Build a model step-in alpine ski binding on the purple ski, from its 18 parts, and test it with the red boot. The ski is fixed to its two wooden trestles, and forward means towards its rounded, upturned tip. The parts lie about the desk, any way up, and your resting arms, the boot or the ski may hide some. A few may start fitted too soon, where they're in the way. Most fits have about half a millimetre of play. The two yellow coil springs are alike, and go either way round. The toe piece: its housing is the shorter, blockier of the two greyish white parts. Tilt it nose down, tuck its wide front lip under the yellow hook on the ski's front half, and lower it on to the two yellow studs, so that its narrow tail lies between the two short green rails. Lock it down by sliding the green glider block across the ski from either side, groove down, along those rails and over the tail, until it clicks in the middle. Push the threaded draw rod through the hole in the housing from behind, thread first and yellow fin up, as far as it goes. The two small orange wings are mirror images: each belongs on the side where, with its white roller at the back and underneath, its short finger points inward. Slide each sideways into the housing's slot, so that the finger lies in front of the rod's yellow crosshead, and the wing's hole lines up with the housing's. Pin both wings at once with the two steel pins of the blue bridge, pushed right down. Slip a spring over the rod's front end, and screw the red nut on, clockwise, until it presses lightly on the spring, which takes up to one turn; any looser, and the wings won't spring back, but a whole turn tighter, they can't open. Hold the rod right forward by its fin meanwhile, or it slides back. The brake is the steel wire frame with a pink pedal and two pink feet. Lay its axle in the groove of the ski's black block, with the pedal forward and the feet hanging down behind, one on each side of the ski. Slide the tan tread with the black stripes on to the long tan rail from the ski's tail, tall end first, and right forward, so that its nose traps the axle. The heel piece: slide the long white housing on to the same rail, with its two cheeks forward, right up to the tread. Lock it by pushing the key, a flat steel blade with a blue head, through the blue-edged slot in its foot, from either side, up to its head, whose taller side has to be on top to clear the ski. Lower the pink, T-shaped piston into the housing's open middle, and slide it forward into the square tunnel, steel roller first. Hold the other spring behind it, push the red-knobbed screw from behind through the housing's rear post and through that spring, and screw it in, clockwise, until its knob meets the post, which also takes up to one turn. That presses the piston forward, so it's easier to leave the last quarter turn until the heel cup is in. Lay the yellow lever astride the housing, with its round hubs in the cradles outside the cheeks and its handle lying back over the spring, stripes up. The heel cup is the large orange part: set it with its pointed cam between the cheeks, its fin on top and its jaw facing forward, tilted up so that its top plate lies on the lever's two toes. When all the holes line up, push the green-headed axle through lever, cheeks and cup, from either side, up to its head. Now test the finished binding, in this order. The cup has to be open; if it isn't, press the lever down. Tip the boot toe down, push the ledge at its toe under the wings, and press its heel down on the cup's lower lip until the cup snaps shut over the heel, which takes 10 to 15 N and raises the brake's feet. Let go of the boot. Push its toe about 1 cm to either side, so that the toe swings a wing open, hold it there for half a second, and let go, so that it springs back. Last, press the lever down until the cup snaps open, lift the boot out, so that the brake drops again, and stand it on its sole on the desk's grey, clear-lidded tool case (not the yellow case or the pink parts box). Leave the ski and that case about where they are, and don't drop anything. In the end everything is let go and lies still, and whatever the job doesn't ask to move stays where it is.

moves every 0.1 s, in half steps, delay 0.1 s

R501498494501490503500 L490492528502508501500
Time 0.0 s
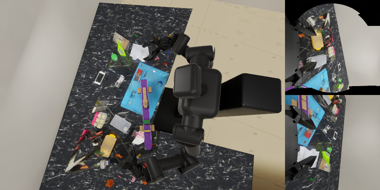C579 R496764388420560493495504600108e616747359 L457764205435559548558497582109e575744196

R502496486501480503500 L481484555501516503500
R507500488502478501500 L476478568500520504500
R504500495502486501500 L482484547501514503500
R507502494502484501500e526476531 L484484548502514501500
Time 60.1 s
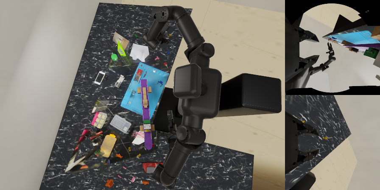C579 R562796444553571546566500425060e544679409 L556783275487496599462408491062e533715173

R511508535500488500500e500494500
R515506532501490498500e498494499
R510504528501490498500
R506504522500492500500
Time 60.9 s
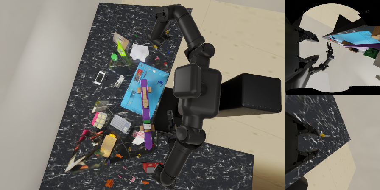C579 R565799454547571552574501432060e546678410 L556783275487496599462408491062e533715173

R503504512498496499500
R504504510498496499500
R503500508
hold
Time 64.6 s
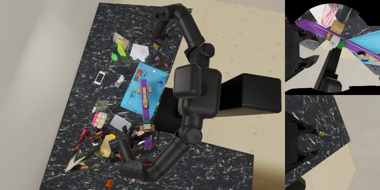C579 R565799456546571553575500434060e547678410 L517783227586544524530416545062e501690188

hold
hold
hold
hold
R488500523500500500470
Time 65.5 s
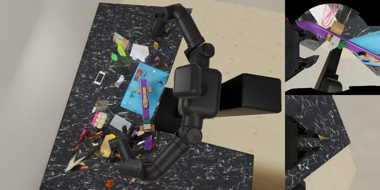C579 R561799463545572552575500434031e546679410 L517783227586544524530416545062e500690189

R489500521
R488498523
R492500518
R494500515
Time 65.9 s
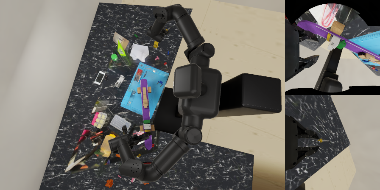C579 R559799466545572552575501434031e545679409 L517783227586544524530416545062e500690189

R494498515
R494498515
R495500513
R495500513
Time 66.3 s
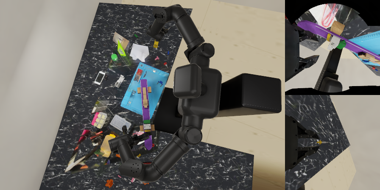C579 R558799469545572552575501434031e545680409 L517783227586544524530416545062e500690189

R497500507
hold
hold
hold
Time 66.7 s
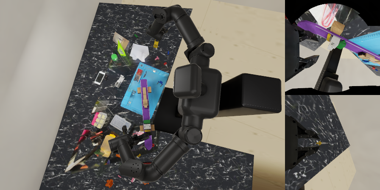C579 R557799470546572553575500434031e544681409 L517783227586544524530416545062e500690189

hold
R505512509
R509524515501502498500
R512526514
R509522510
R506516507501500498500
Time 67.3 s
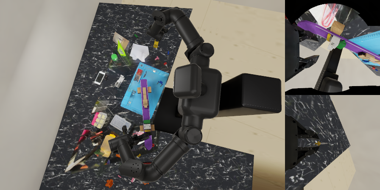C579 R559804472547571553575500433031e544685409 L517783227586544524530416545062e500690189

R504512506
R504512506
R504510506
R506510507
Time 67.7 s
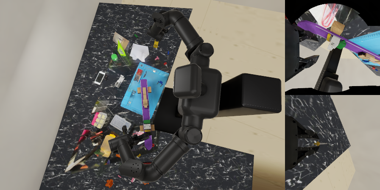C579 R560806474547571553575500434031e544688408 L517783227586544524530416545062e500690189

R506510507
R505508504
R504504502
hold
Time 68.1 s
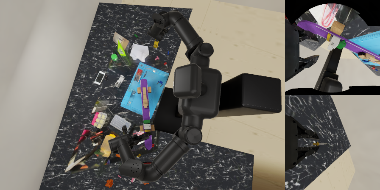C579 R561807475547571553575500434031e544689408 L517783227586544524530416545062e500690189

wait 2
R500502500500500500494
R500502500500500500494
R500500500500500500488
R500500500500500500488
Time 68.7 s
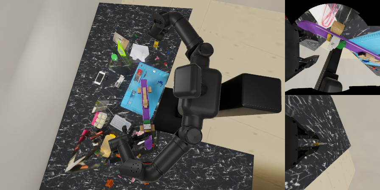C579 R561807475547571553575500434024e544690408 L517783227586544524530416545062e500690189

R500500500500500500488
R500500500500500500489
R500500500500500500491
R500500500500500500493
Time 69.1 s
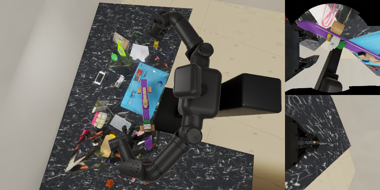C579 R561807475547571553575500434008e544690408 L517783227586544524530416545062e500690189

R500500500500500500495
R500500500500500500495
R500500500500500500495
R500500500500500500504
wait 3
R496468483500504500500 L486472481490498504500
R493438466500510500500 L475446461478496506500
